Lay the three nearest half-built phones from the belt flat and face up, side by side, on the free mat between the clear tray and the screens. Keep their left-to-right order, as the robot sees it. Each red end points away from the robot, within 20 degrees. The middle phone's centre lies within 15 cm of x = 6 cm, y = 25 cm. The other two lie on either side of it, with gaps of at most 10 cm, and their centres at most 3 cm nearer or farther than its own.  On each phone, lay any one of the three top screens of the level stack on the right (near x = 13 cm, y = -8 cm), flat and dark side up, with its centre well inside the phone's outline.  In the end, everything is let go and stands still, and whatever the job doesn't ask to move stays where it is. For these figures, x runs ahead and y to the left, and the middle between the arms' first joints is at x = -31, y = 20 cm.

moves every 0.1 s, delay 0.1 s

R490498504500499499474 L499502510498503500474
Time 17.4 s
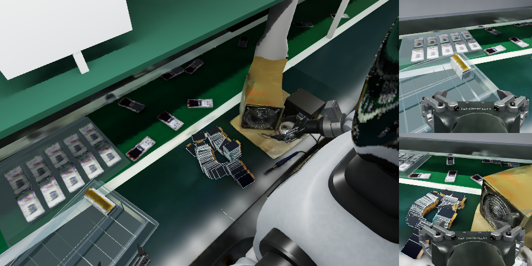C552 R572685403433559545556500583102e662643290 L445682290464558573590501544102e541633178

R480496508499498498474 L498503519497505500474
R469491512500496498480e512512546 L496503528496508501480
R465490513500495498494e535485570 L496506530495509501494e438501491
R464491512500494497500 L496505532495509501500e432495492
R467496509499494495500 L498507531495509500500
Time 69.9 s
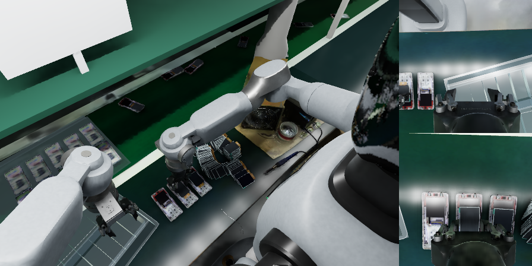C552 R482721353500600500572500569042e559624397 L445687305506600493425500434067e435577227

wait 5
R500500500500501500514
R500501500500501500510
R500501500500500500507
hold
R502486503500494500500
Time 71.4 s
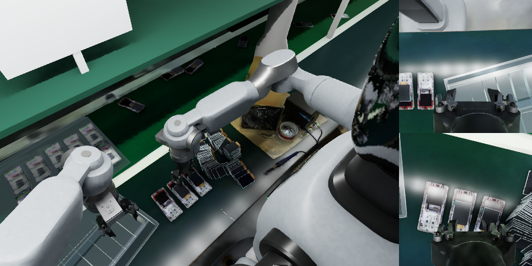C552 R487710357500600500554500584051e563616402 L445687305506600493425500434067e435577227

R527497526501482500500e525474516
R528499525500481500500e514444515
R518498517501489500500
R520498523503489499500
R525500521501484500500
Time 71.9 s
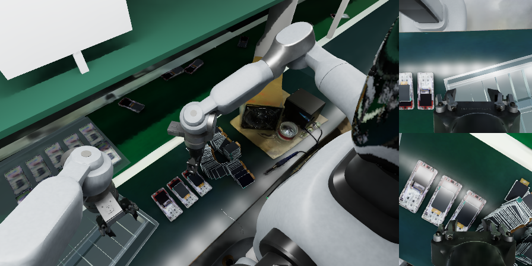C552 R497709366499600499529502596051e570598407 L445687305506600493425500434067e435577227

R520498524503488499500e485431488
R521499524503489498500e491451488
R524500523501484499500
R520499520501489499500
R521499518501490499500e504478495
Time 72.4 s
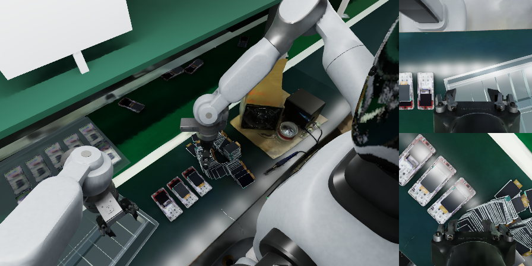C552 R507709376499600499504501600051e567572404 L445687305506600493425500434067e435577227

R524500520501484500500e508479496
R519500518501489499500
R520500516500490499500
R523499521500485500500e508482496
R520499517500491500500e498479491
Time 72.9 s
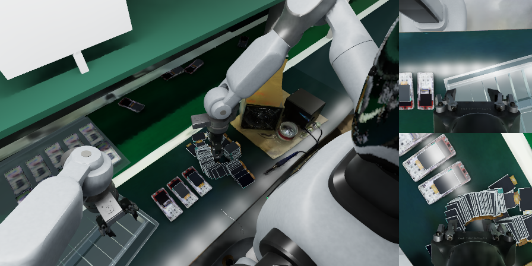C552 R516709384499600499481500598051e571565403 L445687305506600493425500434067e435577227

R519499518501489499500
R523501520501483499500
R528503525501483500500
R525504522500485500500e499487493
R518503515500490499500e493488492
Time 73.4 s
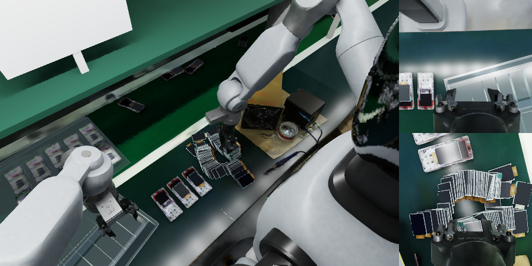C552 R527710394499600500456500590051e574558401 L445687305506600493425500434067e435577227

R513506513501491499500
R509508511501492500500
R509510509500493500500
R507509506500494500500
R506507505500496499500
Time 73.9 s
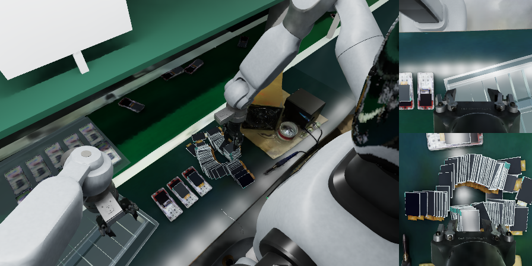C552 R532713399499600500442500582051e572557400 L445687305506600493425500434067e435577227

R505505504500497499500
R502504504
R502505502
R501506501500499500500e503507504
R500507501e504508505
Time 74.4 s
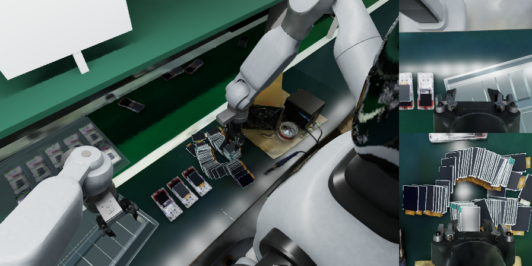C552 R534716400500600500439500579051e571558400 L445687305506600493425500434067e435577227

R500505501
R499502501
hold
hold
hold
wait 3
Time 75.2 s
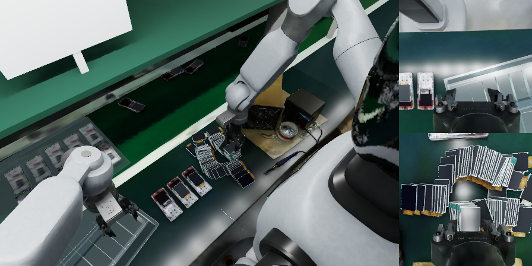C552 R534717400500600500439500579051e572560402 L445687305506600493425500434067e435577227

hold
R500500500500500500495
R500500500500500500495
R500500500500499500492
R500500500500500500492
R500500500500500500492
R500500500500500500492
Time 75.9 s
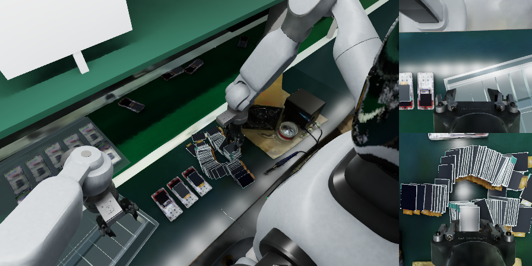C552 R534717401500600500439500579042e572561402 L445687305506600493425500434067e435577227

R500500500500500500492
R500500500500500500495
R500500500500500500495
R500500500500500500506
hold
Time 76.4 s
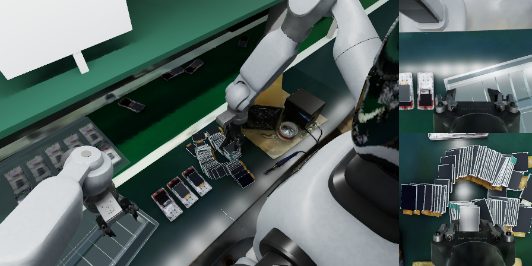C552 R534717401500600500439500579042e572560401 L445687305506600493425500434067e435577227

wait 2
R500496500
R500492500
R500482500
R501475500
R501482501
R502493501
R503500499
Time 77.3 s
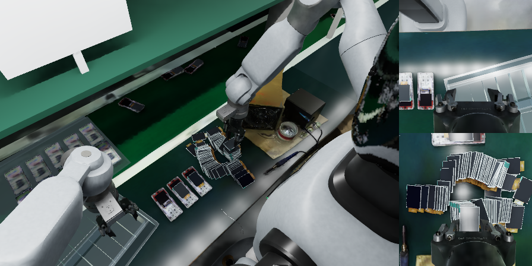C552 R533710401500600500438500579042e575554400 L445687305506600493425500434067e435577227

R502500500
hold
hold
R494498495500504500500
R488497489500507500500
R477496480500511501500
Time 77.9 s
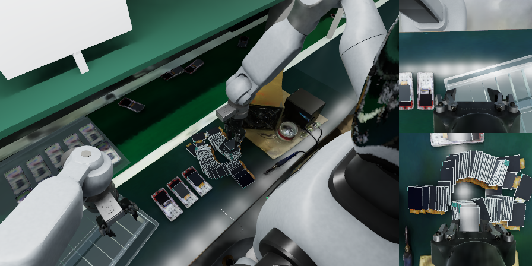C552 R533709400500600500443500582042e574555400 L445687305506600493425500434067e435577227

R473497475500514500500
R479498480500509500500
R478500481500509501500e480500492
R475501478500514501500e475501490
R478501482500509500500
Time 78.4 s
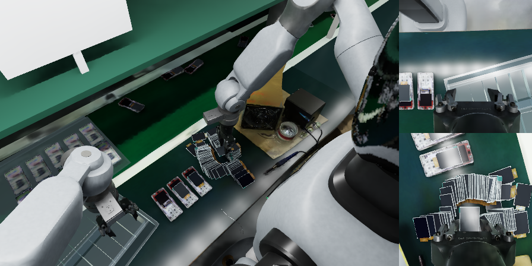C552 R523708390500600500463500593042e569556398 L445687305506600493425500434067e435577227

R478501482500509500500
R474501480500513500500
R478501481500509500500
R478502482500510501500e480504491
R474502478500514500500e479506491
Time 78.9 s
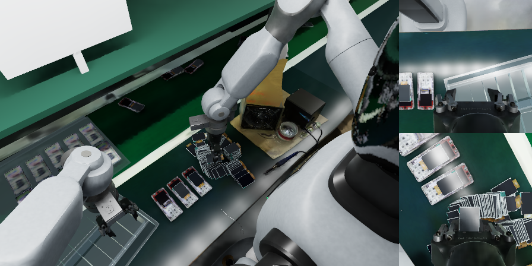C552 R513708381500600500483500599042e561558395 L445687305506600493425500434067e435577227

R477501482501509501500
R477501482500509501500
R474502478500513500500
R476502481500509501500
R476501481500510501500e493519504
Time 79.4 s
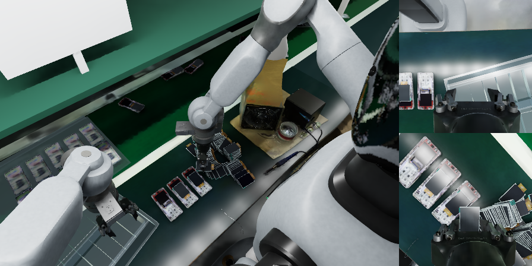C552 R502709371501600500505500600042e552561392 L445687305506600493425500434067e435577227

R475502479500514500500e495526507
R477501478499510501500
R476501480500510501500
R473501478500514501500e490526502
R477501481500510501500e498532509
